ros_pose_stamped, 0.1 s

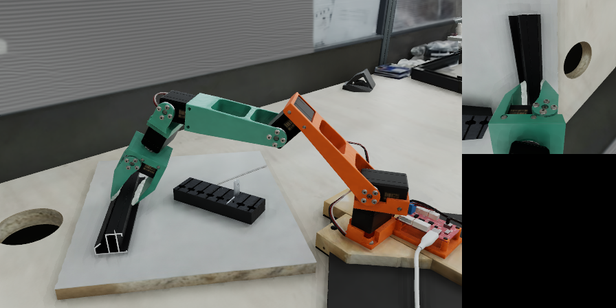R 289 -6 49, 51 -5 -86, 84 22 49, 17. Camera 53 400 298, 22 -88 -42, -97 -23 -1
pose: {position: {x: 0.2894, y: -0.0065, z: 0.0488}, orientation: {x: 0.605, y: 0.750, z: 0.147, w: 0.224}}
gripper: {position: 0.0166}

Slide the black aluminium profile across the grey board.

pose: {position: {x: 0.2874, y: -0.0060, z: 0.0440}, orientation: {x: 0.605, y: 0.750, z: 0.147, w: 0.224}}
gripper: {position: 0.0000}
